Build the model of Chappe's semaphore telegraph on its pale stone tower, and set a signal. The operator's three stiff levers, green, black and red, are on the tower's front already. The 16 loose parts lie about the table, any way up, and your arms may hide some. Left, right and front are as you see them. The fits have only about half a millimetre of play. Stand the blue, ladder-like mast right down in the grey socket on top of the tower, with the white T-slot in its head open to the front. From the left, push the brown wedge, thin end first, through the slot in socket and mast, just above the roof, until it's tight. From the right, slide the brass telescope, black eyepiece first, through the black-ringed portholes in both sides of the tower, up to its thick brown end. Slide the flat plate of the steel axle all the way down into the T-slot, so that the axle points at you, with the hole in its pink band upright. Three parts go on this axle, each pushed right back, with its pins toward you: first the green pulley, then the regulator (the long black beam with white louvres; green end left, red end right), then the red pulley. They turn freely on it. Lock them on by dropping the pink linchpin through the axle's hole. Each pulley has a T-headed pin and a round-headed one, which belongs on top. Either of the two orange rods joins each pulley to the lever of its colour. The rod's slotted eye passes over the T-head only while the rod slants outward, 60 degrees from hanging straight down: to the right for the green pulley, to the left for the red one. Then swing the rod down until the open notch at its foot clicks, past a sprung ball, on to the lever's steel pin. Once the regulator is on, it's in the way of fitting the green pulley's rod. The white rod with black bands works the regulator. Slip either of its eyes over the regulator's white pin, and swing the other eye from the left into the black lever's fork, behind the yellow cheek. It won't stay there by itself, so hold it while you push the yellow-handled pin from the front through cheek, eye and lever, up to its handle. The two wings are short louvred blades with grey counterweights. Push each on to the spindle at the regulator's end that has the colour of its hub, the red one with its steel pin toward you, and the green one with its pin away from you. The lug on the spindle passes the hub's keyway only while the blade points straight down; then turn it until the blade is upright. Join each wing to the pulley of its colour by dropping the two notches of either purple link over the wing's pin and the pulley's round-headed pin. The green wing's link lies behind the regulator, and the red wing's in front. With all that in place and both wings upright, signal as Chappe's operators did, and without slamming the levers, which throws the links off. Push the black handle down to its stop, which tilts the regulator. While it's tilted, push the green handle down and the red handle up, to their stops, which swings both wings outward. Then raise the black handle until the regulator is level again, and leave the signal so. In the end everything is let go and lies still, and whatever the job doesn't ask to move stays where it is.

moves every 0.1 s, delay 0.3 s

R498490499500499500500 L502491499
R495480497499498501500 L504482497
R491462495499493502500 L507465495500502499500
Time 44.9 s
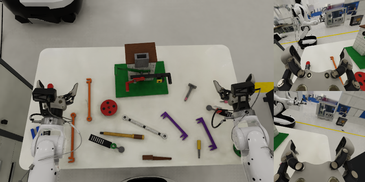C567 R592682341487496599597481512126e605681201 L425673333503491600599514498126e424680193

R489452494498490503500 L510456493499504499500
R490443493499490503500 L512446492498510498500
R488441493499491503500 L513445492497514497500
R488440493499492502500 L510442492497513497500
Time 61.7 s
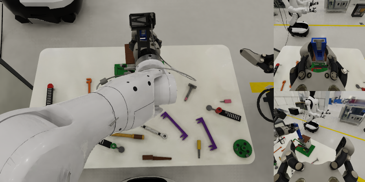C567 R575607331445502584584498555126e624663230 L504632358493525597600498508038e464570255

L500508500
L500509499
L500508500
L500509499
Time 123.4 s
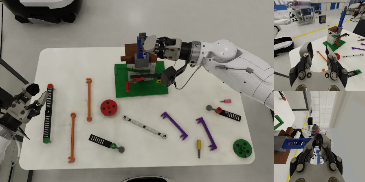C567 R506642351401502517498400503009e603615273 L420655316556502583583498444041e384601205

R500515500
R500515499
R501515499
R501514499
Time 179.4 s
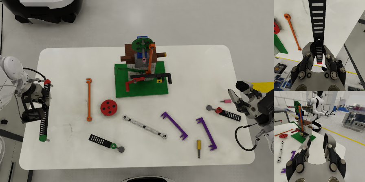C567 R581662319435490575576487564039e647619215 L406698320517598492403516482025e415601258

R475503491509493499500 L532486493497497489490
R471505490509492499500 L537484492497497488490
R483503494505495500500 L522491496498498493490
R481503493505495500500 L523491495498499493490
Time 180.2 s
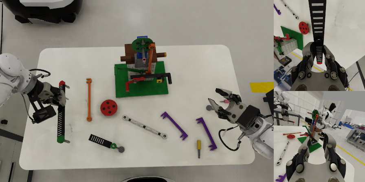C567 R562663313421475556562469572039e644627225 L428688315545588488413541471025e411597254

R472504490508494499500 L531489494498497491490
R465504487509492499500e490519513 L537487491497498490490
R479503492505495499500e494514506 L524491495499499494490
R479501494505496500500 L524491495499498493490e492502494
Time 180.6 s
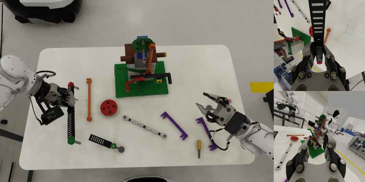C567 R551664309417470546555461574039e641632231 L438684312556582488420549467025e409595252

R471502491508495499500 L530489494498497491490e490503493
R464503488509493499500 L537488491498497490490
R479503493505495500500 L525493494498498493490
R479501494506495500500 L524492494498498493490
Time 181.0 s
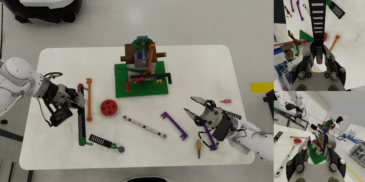C567 R540665305413466536548453574039e638637235 L449680310564576488426557463025e407594250

R472502491508494499500 L530490493498497491490
R465501488509492499500 L536489490497497489490
R479501493506495499500 L524491494498498492490
R480500494507495499500 L523493494498498492490
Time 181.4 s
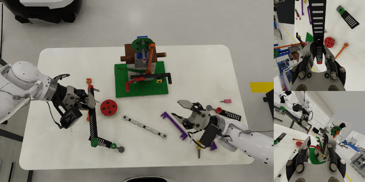C567 R529666301410464525542445572039e633642240 L460677308573568488435563459025e405594248

R473501492509493499500 L530491493497497489490
R468500490510491500500e480514514 L535490490496497488490
R472500492510492499500e481513513 L530491491496497488490e493514498
R477500494509493499500 L525493493497497489490e493515498
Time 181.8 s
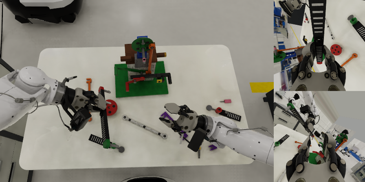C567 R519666297408463512535437569039e628645246 L471673305581557490445570454025e404596247

R481500495508494499500 L520495495497497490490
R485500496506495500500 L517495496498497492490
R488499497506495500500 L512497497498497492490
R490499498506496499500 L509497497498498492490
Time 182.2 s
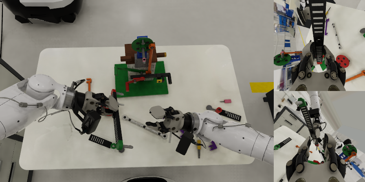C567 R508666294407463497527428564039e620650251 L482670302590543491459575449025e402600247

R492499499505497499500 L507498498498498494490
R493500498504496499500 L507498499498498495490
R493500498504496499500 L506498499498498494490
R496500499503498500500 L504499499499499496490
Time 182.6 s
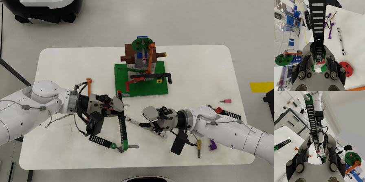C567 R503666292408464488523422559039e615650255 L486669301594534493468578446025e401603247

R496500499503498500500 L503499499499499496490
R496500499505496499500 L503498500499498494490
R497499500504497499500 L502500500499499496490
hold
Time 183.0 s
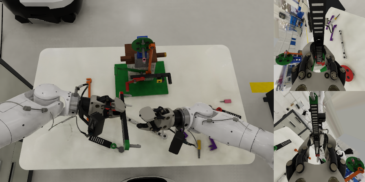C567 R500665291408465482520420556039e613650257 L488668301596528495474578444025e401605247

L501499502
hold
hold
hold
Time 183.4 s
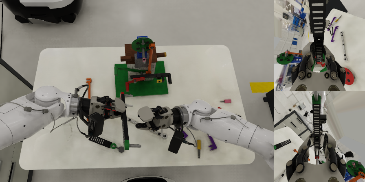C567 R499665291409466478518417553039e611650258 L488668301597524495478579443025e401606247

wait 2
R492497498
R485495498
R487495497
R490496497
R490495497
R490494497
R492496498
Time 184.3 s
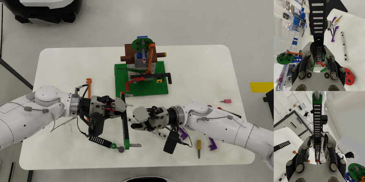C567 R495664291408466478517417553039e609650259 L488668301597524495478579443025e401606247

R493497498
R493496498
R493496498
R493496498
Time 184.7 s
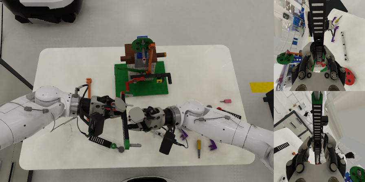C567 R492663290408467478517417553039e608650260 L488668301597524495478579443025e401606247

R496497498500500501461
R499498499500500501461
R500499499500500501474
R500499499500500501476
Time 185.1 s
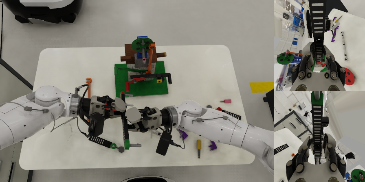C567 R489662289408466478517417553033e607650261 L488668301597524495478579443025e401606247

R500500499500500501476
R500500499500500500476
hold
hold
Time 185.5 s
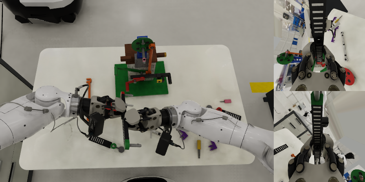C567 R489662289409466478518417553024e606650261 L488668301597524495478579443025e401606247

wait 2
L500500500500500500514
L500500501500500500513
L493499501500500500511
L487498501
L483497501
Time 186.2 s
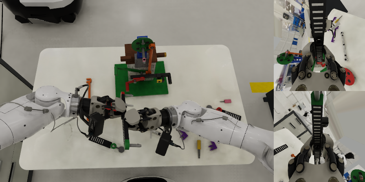C567 R489662289409466478518417553024e606650261 L488668301597524495478579443030e401606247

L484497501
L487498500
L489499500
L491499500
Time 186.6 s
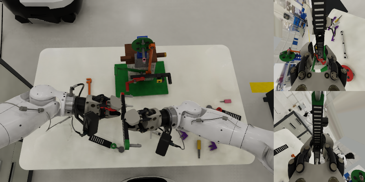C567 R489662289409466478518417553024e606650261 L484667302597523495479579443036e400606246

L491499500
L491499499
L491499500
L493500500
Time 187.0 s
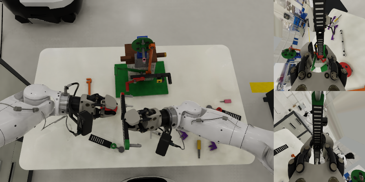C567 R489662289409466478518417553024e607650261 L480666302597523496479579443036e398606244

L496500500
L498501499
hold
hold
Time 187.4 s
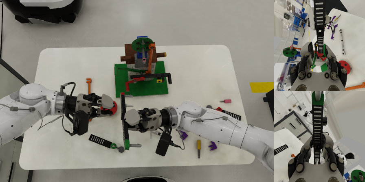C567 R489662289409466478518417553024e607650261 L478665302597523496479579443036e398606243

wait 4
R501500501501503499490 L497498500498497499500
R503501501501507497490 L494497500496495497500
R505500502502511495490 L490491496494491494500
R505499503503514494490 L486486491492489493500
R506497506504516494490 L482480487490487492500
R506496507504516494490 L482476485490487491500
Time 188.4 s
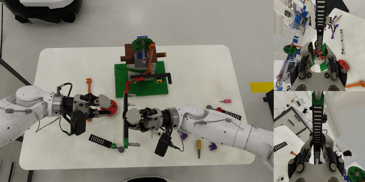C567 R490662291406470485519416550024e610649259 L475664302598520500484578439036e395606239

R505494509503516493490 L481474484491487491500
R504493511503516493490 L480473484491486492500
R502494505502509497490 L489482491495492495500
R502494506502509497490 L489483493496492494500
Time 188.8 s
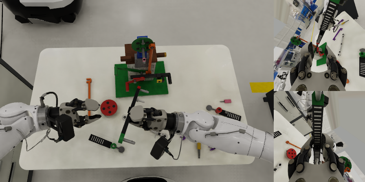C567 R493662295402479507522411540024e618646255 L467657297598511516505569428036e387608224

R504494513503514494490 L482481492492489493500
R504490516504516493490 L478480494491486491500
R503489517504516493490e502500498 L478481499493486491500
R503489517504516493490e499502500 L478488504492487491500e505516467
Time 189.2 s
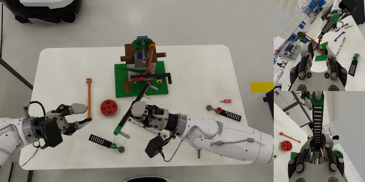C567 R495660300404486525522408533024e622643254 L460650292595505530522560423036e383614204

R503489518504517494490 L477493507491487492500e504507476
R502490518504516494490 L478503511490486492500
R500488518504516494490 L479507515491486492500
R501488519504516493490 L481512519490487492500
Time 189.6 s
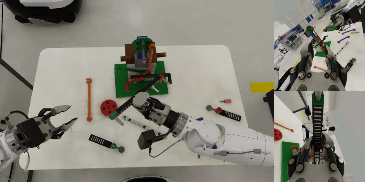C567 R498657309413495549518404522024e623642254 L450645292587498549544546423036e384625187

R500488518504516493490 L480516523490487492500
R500489519505516494490 L482521525490486493500
R498491516504514494490 L485521523490488494500
R499495511502509496490 L492515514493493496500
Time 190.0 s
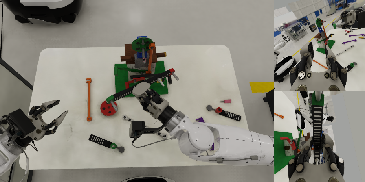C567 R500654317428500569512402513024e618642257 L441647299575495566564529429036e385625184

R499495510503508497490e486507506 L493513513495493496500
R500496512503510496490e484508506 L494512513494492496500
R499497509502509497490 L495511511494493496500
R499498507501507498490 L497508509496495497500e498492511
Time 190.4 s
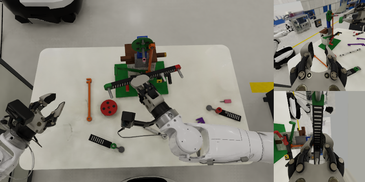C567 R500651323442501581506400506024e611643262 L436653307564497577576515437036e384623188

R499499504500504498490 L500505505498498498500
R499498504501504498490 L499505504497497498500
R500498507502506498490 L497505505496495498500
R499498507502507497490 L500505504496495497500
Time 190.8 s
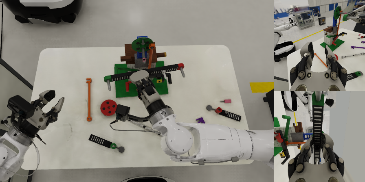C567 R500650327452501588502400503024e605645264 L433657311557499582582508443036e383621192

R499498507502507497490 L501505504496495497500
R498498504501503498490 L502505502497497498500
R499499503501503498490 L502504500497498498500
R500500505501505498490 L501503500496497497500
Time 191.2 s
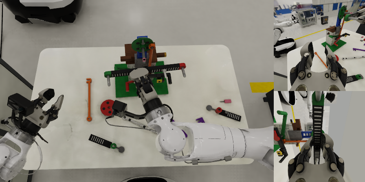C567 R500649329460501592499400501024e601646266 L432658313551500586586502449036e383620193

R498499503501503499490 L501502500498497498500
Re496505499 L502500500
Re499505498 L503501499
L502501499
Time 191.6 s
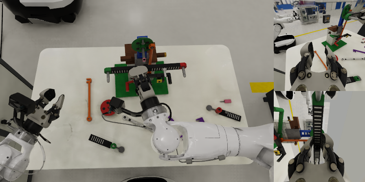C567 R500649331465501594496400499024e598647267 L432660314547502588588498453036e383620193

L502501499
hold
hold
hold
